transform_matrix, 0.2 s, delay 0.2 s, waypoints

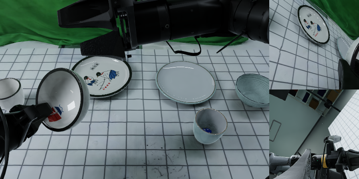R 298 93 313, -14 98 -12, 53 -3 -85, 99. L 271 186 160, 83 -38 -41, 1 -72 69, 10. Camera 20 13 505, 67 0 -74, 1 -100 1
right matrix: 0.838 0.527 -0.141 0.298 0.186 -0.032 0.982 0.093 0.513 -0.849 -0.125 0.313; gripper: 0.099
left matrix: 0.560 0.012 0.829 0.271 0.579 -0.721 -0.381 0.186 0.593 0.693 -0.410 0.160; gripper: 0.010

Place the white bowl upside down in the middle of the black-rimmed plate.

right matrix: 0.840 0.522 -0.144 0.298 0.189 -0.033 0.981 0.093 0.508 -0.852 -0.127 0.313
left matrix: 0.367 -0.139 0.920 0.278 0.775 -0.502 -0.385 0.196 0.515 0.854 -0.076 0.233; gripper: 0.000
